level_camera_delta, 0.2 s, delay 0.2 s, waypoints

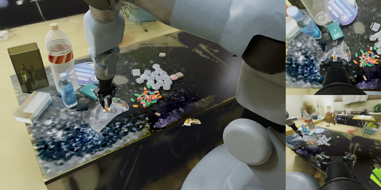R 425 575 1016, -69 61 40, 51 1 86, 103. L -149 726 803, -7 99 12, 86 0 51, 21. Camera 762, 1 64 77, 100 -1 0

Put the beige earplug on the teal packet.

L500452499500500499501
